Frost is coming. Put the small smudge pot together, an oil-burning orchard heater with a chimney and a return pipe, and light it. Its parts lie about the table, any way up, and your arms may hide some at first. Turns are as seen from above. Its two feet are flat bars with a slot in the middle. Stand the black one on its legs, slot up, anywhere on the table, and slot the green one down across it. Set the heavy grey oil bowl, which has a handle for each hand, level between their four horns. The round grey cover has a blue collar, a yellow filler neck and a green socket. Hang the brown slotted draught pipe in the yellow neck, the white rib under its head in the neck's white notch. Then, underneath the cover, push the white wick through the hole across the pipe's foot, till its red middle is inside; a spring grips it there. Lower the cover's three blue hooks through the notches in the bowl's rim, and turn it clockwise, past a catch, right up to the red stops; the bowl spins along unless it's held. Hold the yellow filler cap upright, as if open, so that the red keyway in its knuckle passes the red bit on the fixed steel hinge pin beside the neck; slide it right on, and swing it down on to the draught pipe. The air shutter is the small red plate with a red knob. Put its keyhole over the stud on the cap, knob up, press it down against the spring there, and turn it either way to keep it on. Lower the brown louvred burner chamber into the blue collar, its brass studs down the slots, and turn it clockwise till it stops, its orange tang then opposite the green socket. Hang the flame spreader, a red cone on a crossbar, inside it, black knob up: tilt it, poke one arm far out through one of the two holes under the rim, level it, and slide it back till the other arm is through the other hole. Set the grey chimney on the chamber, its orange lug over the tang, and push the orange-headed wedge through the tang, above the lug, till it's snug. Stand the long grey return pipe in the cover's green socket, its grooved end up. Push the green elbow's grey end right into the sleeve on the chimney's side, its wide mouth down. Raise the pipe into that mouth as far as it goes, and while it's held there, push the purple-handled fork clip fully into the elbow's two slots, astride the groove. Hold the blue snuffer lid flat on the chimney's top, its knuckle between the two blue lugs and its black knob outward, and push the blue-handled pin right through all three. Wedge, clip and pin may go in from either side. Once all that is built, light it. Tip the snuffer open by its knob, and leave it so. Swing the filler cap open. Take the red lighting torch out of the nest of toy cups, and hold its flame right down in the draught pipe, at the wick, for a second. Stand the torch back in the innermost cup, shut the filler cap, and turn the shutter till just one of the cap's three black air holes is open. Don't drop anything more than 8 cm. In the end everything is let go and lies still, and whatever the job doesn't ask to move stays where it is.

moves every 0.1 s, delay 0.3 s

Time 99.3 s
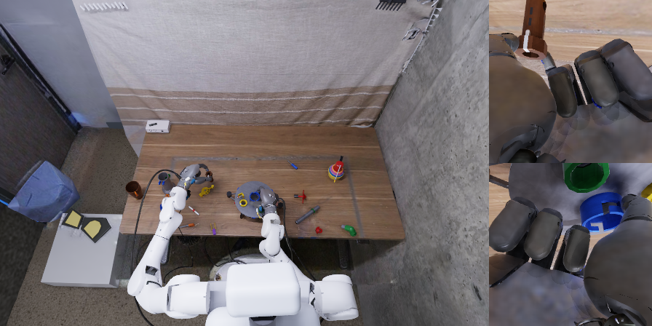C557 R506823404458587528444500417051e564803284 L448809431553583519461504592029e401779294

L524488490500512499490
L523490489500512499490
L527489485501515499490
L521491488501512500490
L520493487501513500490
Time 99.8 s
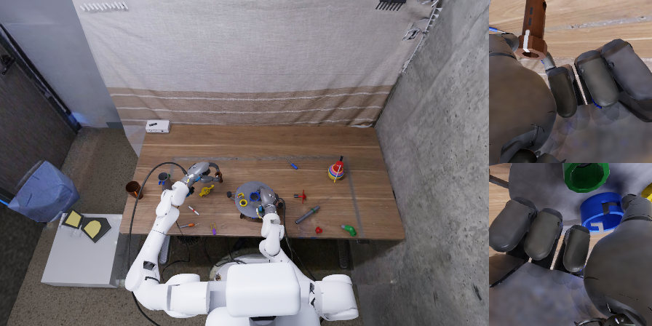C557 R506823404458587528444500417051e564803284 L461802426557582506484504599029e399776298

L525494482501516500490
L518495488500512500490
L519496486501512500490
L524497480501516500490
L518498486501512500490
